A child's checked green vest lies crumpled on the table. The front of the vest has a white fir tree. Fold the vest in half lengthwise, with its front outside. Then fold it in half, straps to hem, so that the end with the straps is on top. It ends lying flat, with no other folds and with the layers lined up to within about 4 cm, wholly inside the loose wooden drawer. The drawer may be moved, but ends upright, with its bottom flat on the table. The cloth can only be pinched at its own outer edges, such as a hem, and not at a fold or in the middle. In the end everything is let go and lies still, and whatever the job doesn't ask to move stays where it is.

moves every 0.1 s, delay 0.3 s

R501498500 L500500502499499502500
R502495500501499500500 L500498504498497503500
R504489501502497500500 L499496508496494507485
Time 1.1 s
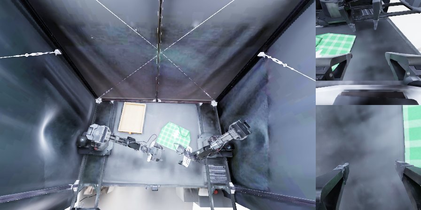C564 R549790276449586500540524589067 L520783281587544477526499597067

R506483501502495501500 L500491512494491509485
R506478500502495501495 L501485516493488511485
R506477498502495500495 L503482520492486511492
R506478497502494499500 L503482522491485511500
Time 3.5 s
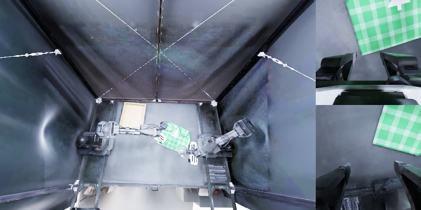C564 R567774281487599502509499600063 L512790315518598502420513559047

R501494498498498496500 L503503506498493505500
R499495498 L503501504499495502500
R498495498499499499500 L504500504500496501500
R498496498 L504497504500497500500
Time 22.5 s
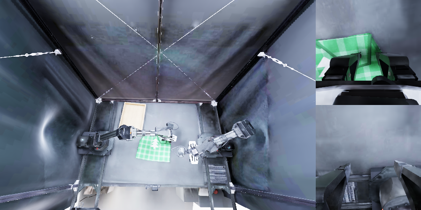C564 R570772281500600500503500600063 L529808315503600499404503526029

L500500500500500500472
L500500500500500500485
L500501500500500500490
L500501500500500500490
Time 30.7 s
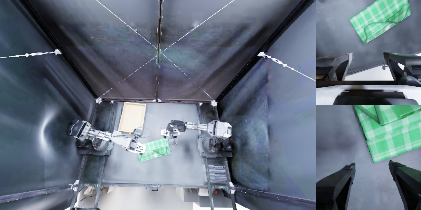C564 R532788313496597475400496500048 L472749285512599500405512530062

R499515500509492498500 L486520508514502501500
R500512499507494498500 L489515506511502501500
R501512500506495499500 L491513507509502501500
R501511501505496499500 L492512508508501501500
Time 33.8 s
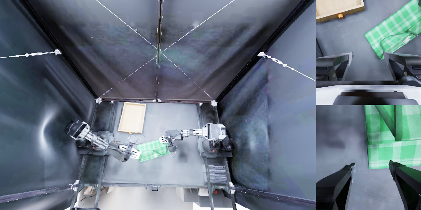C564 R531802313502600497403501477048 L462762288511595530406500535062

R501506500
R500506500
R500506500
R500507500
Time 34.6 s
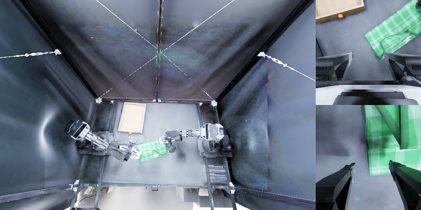C564 R531807312502600497403501477048 L462762288511595530406500535062

R501507500
R501507500
R500507500
R501507500
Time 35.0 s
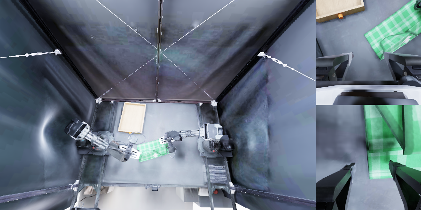C564 R531809312502600498403501477048 L462762288511595530406500535062

R500500500
R500500500
R500499500
hold
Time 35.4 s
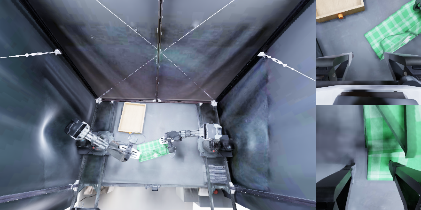C564 R530810312501600498403500477047 L462762288511595530406500535062

hold
R500498500
R499498500500500501460
R499498500500500501460
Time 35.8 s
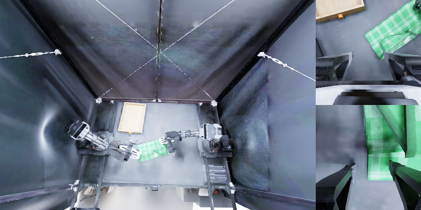C564 R530810312501600498403501477047 L462762288511595530406500535062

R500499501500500500466
R500499501500500500485
R499499501500500501488
R499499500500500501488
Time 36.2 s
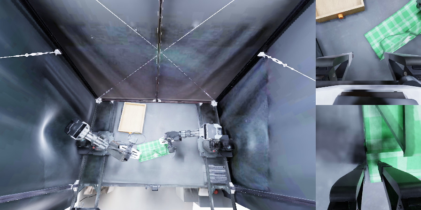C564 R530810312501600497403501477014 L462762288511595530406500535062

R500499500500500501488
hold
hold
hold
hold
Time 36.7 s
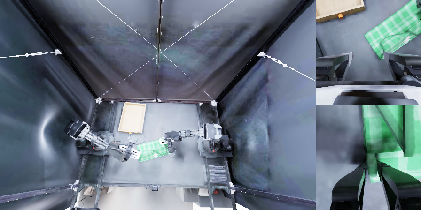C564 R530810312501600497403501477012 L462762288511595530406500534062

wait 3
R499494501502500500490
R499488502503501500490 L500501501501500500500
R498475502506502501490 L500501501502501499500
R497463502509503503490 L500501501503500499500
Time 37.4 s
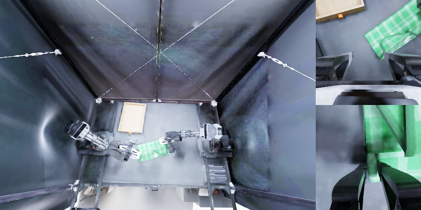C564 R530810312501600498403500477012 L462762288511595530406500534062

R495470501507502503490
R495469503507502503490 L500501500503501499500
R495465506508503504490 L500502501505501498500
R494464506508503504490 L500502500505501498500
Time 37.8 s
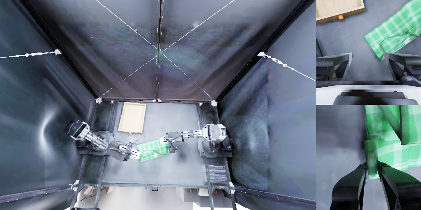C564 R531802313500600505402501480012 L463763288512594531406501534062

R494462506508503505490 L500503500506501498500
R495460509509504505490 L501504502507500498500
R495462508508503505490 L501504502507500499500
R494462509508503506490 L501503502508501498500
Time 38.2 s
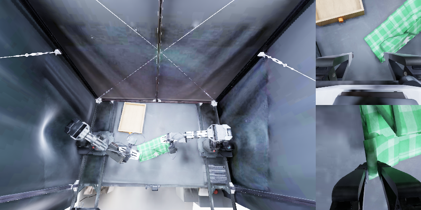C564 R531791315498599513401500483012 L463763289514592536406501535062

R494460510509504506490 L501503502508501498500
R494462509508504506490 L501503502507501498500
R494461510508504506490 L502503502508501498500
R494460510508505506490 L503503502508500497500
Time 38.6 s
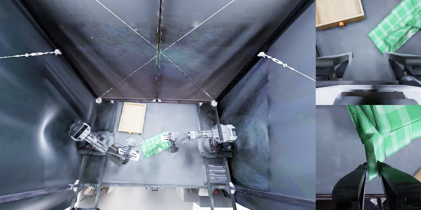C564 R531779318494597523401496488012 L463764289517589543406501534062

R494462510508504505490 L503503501508500498500
R493461510508504505490 L504503502508501498500
R493459511509504505490 L506503503509501498500
R494462510508504505490 L506502502508501498500
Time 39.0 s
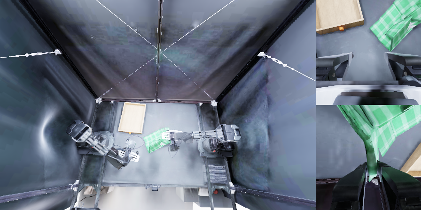C564 R531766322490594532401492492012 L464765289519584550406501534062

R494461511508504505490 L507502502508501497500
R494459512509504505490 L508502502508500497500
R495461511508503505490 L507502502508500497500
R494461510509503505490 L509501502508501497500
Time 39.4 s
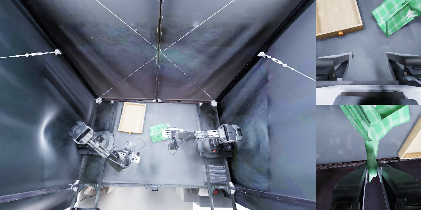C564 R530754325488590541401489496012 L466766290522579557406501535062

R494458511509504505490 L513501501508501497500
R494461510508504504490 L513501501508501498500
R495461511509504504490 L517499500508500497500
R494460512509504503490 L520498499508500496500
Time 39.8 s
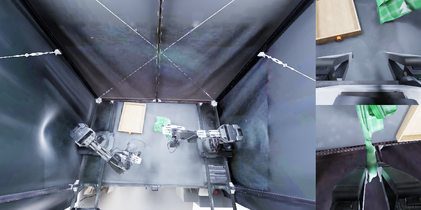C564 R530742329486586550401485498012 L468767291524573564406501535062

R493465511509503502490 L519498499507501496500
R493465511509503502490 L521498500507501496500
R493463511510503502490 L522498500507500496500
R493466510509503502490 L521497500507500496500
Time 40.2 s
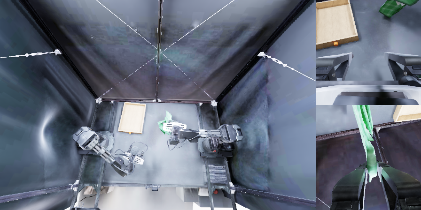C564 R530728333486580558402481502012 L473769291526565571406499535062

R493465510509502502490 L522497501507500495500
R493462511510501502490 L524497503508500495500
R493465510509501503490 L522497503507499496500
R493465510510500503490 L523498503507499496500
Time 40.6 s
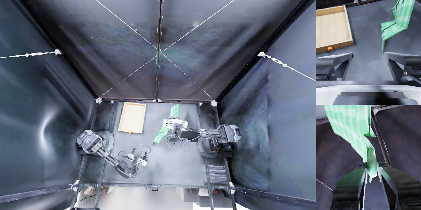C564 R529716337486574566402479503012 L479770291529558576407499536062

R493464509510500503490 L524497503507499495500
R493465508510500503490 L523497503507499495500
R494470507509500503490 L521495503506500496500
R494476506508499503490 L517495503505500496500
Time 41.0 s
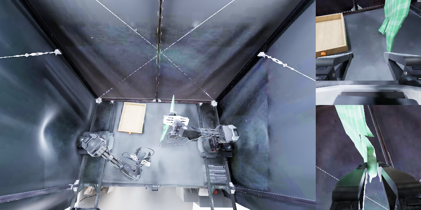C564 R529703341484566573403476501012 L486771291531550581407499536062

R494480505507499502490 L515495502504500497500
R493483504506499502490 L512495502503499497500
R493486503505500502490 L511494502503499497500
R494489502504500501490 L509494502502499497500
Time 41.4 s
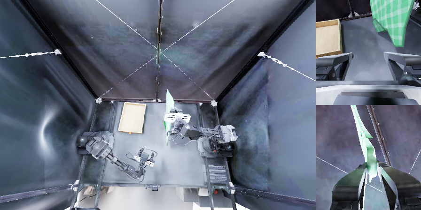C564 R529694343482559578404473498012 L492772292533543584407499536062

R494491502504500501490 L508494502501499497500
R494492502504500501490 L507494502501500498500
R493492502504500501490 L507494502501499497500
R493491502504499501490 L507494501502499497500
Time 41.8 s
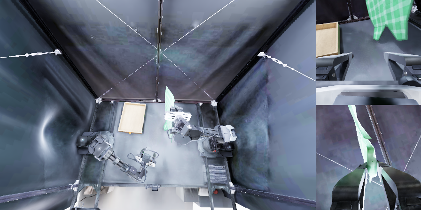C564 R529689344480556581404472497012 L495772292533540586407499536062

R494494501 L506494501
R494496500 L504493501
R494497500 L504493502
R494499500 L503493502
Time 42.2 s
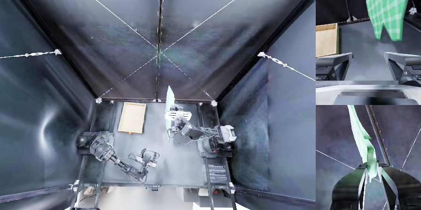C564 R528687345480554582404471495012 L496772292533538587407499536062

R494499500 L503493501
R494499500 L502494501
R496500500 L501495501
R497500500 L501497500
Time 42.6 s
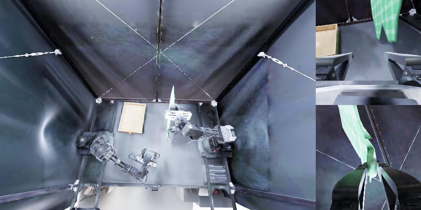C564 R528686345479553582405471495012 L497772292533537587407500536062

L500497500
L500498500
hold
hold
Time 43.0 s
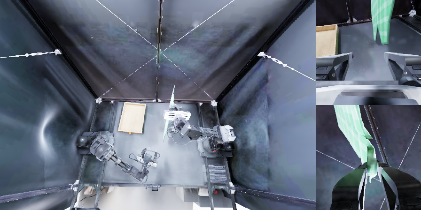C564 R527686345479552583405471494012 L497771292533537587406500535062

hold
hold
hold
hold
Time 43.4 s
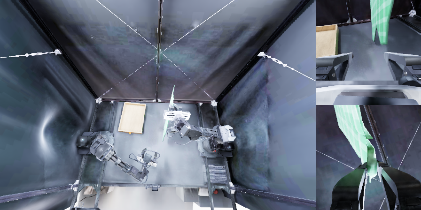C564 R527686345479552583405471494012 L497771292533537587406501535062

hold
hold
hold
hold
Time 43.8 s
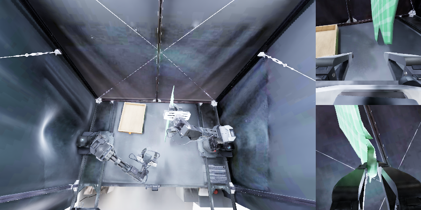C564 R527686345479552583405471494012 L497771292533537587406501535062

hold
hold
hold
hold
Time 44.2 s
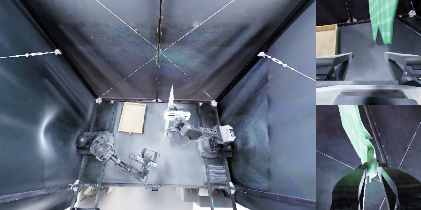C564 R527686345479552583405471494012 L497771292533537587406501535062

hold
hold
hold
hold
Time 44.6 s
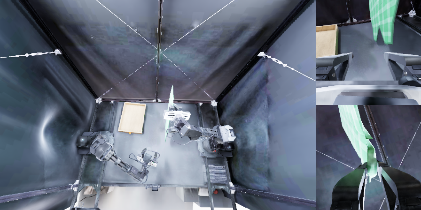C564 R527686345479552583405471494012 L497771292533537587406501535062

hold
hold
hold
hold
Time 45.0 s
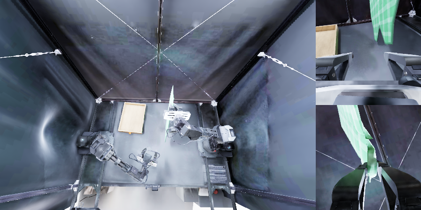C564 R527686345479552583405471494012 L497771292533537587406501535062

hold
hold
hold
hold
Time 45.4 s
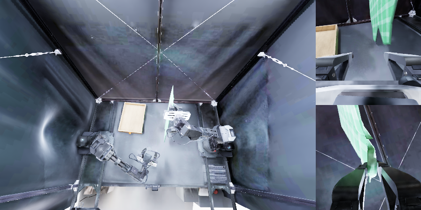C564 R527686345479552583405471494012 L497771292533537587406501535062

hold
hold
hold
hold
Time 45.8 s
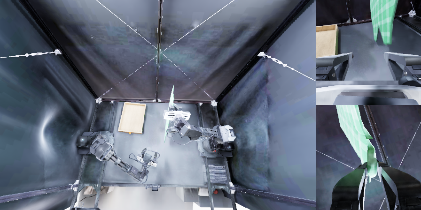C564 R527686345479552583405471494012 L497771292533537587406501535062

hold
hold
hold
hold
hold
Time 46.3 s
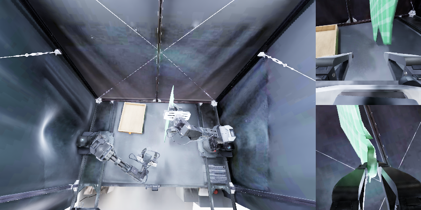C564 R527686345479552583405471494012 L497771292533537587406501535062

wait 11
L505501502
L509501504500498500500
L521502508500496501500
L530505512501495502500
L535508515501493502500
L538508516501492501500
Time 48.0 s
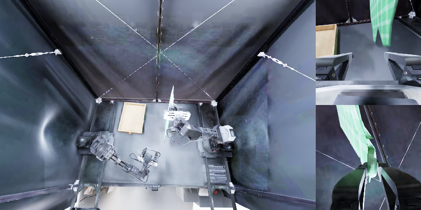C564 R527686345479552583405471494012 L499770293532537587406503534062

L529507511501494501500
L528507512501495501500
L528507512501495501500
L522507509501497501500
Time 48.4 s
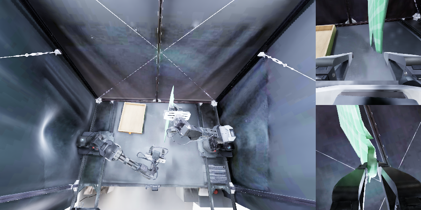C564 R527686345479552583405471494012 L511771298525537589403502526062

L516508515501497501500
L513508515
L512509514
L508508513
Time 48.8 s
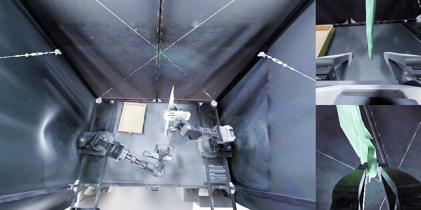C564 R527686345479552583405471494012 L520772302519537591402502520062

L506507510
L504507508
L503508508
L502508507
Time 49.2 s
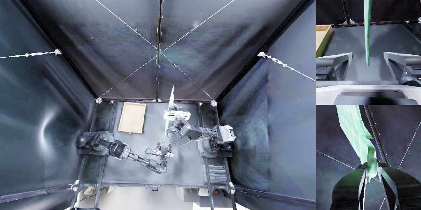C564 R527686345479552583405471494012 L523773307518537591402502519062

L501509508
L500510508
L500509506
L500507503501500502460
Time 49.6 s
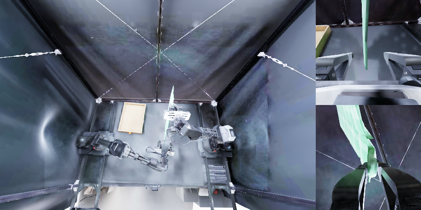C564 R527686345479552583405471494012 L524774310519537591402503519062

L499506501501500501460
L499506500501500502460
L499505500501500501471
L499506500501500501483
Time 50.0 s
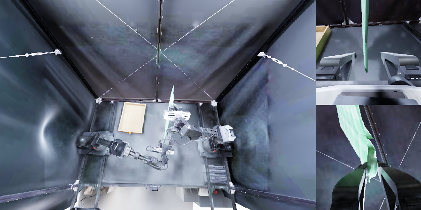C564 R527686345479552583405471494012 L524775312518537591402502519039

L500505500500500501492
L500503500500500501492
L500502500500500501492
hold
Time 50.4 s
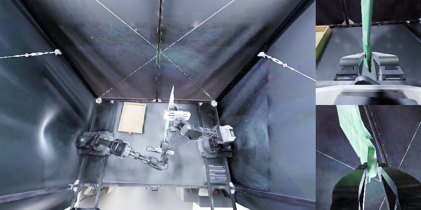C564 R527686345479552583405471494012 L524775312518537591402502519009

hold
hold
hold
R501500500498502501490 L497499498499502501492
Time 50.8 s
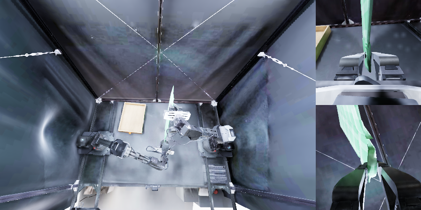C564 R527686345479552583405471494012 L524776312518537591402501519009

R502500501497503503490 L496497496498503501492
R503502504494505507490 L490492492494506501492
R504503506492508510490 L487484488492509501492
R506503509489510512490 L483479483490512501492
R507504510488511513490 L481480480489514502492
R507505510487512514490 L479480479488515502492
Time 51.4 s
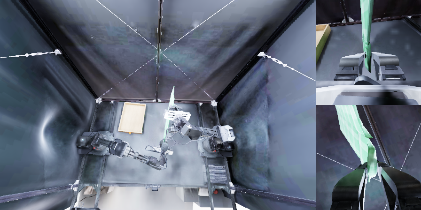C564 R527686345479555581406465499012 L522777311520540589402499522009

R507506509487512514490 L478482480488515503492
R508507508487512514490 L475482483488515504492
R509509506486512513490 L474482484488515505492
R512508503486513513490 L472481486488515506492
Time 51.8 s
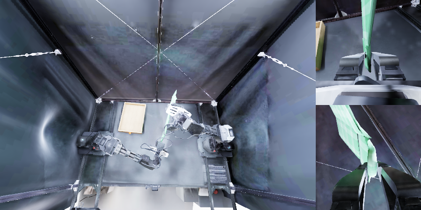C564 R530687347479562575415451517012 L516772306531552579407499537009

R516506502486513513490 L470482486488516506492
R517505499486513512490 L469483487488516507492
R518507499485513512490 L469483487487516507492
R518510496485513510490 L468484491488516508492
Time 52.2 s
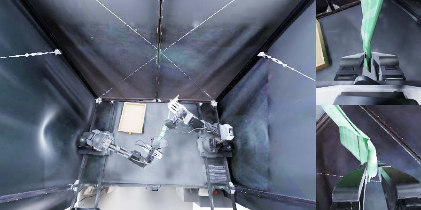C564 R531691348480571568427443538011 L507766302539565565415498553008

R519511494485514510490 L467484494488516509492
R518514490484514508490 L466484499489516510493
R518516488484514507490 L466485501489516510493
R517517486484514506490 L467485502489515511493
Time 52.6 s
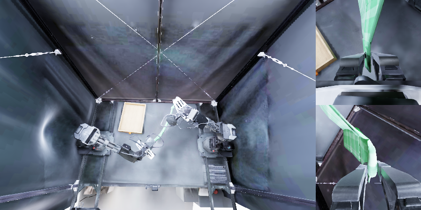C564 R536694347479579558444442559012 L496759298544577547428498570008

R517518484484514505490 L468486503490515512493
R515520482483513503490 L468486506491515513492
R514520479483513502490 L469487508491515513492
R513522477483513501490 L471486510492515513492
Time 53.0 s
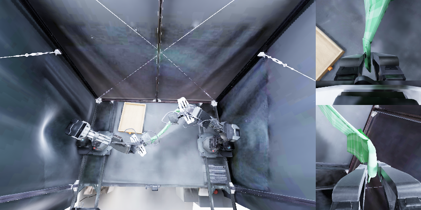C564 R542699342481587546461450578012 L484753299540587529444498583008

R512522475484512500490 L474483510492515513492
R510523473484512498490 L476482511493516513492
R509523473484512497490 L478482513493516513492
R506524472485511495490 L482482514494514512492
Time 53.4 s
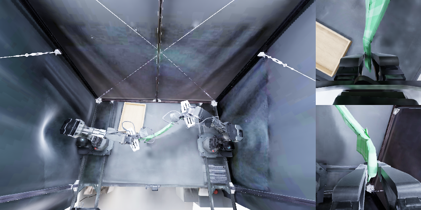C564 R546706335484594531477466591012 L472748304528595515463496593009

R504521473487509495490 L486485512495512511492
R503517477489507495490 L491488510497510509492
R502514480491504496490 L495492507498508508492
R502513484492504496490 L497494506498507507492
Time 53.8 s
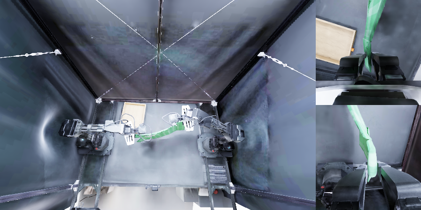C564 R548713326491598516491483598012 L463742310514599505482497598009

R501511486493503496490 L498495504498506505492
R501510488495502497490 L500496504498505504492
R500509490496502497490 L501497503498504503492
R500508492496501497490 L502498502498503503492
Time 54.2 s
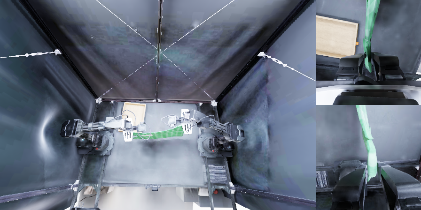C564 R548717320495600507498493600012 L459739313504600503493497600009

R500508492496501497490 L502498501498503503492
R500509492496501497490 L501498501498503502492
R500509492496502497490 L501498502498503502492
R500508494497501497490 L503499501498502502492
